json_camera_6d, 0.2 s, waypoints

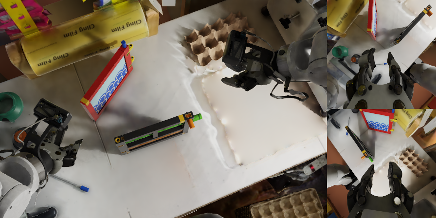R 153 -86 856, -69 6 72, 28 -90 34, 39. L -214 70 825, 29 -31 90, 89 44 -14, 32. Camera 1063, 0 -30 -95
{"right": {"position": [0.153, -0.086, 0.856], "rotation": [-0.668, -0.439, -0.600, 0.279, -0.896, 0.345], "gripper": 0.039}, "left": {"position": [-0.214, 0.070, 0.825], "rotation": [0.356, -0.840, -0.408, 0.887, 0.442, -0.135], "gripper": 0.032}}

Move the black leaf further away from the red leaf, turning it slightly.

{"right": {"position": [0.093, -0.055, 0.878], "rotation": [-0.803, -0.213, -0.557, 0.059, -0.958, 0.281], "gripper": 0.040}, "left": {"position": [-0.214, 0.070, 0.825], "rotation": [0.357, -0.840, -0.409, 0.887, 0.442, -0.135], "gripper": 0.032}}
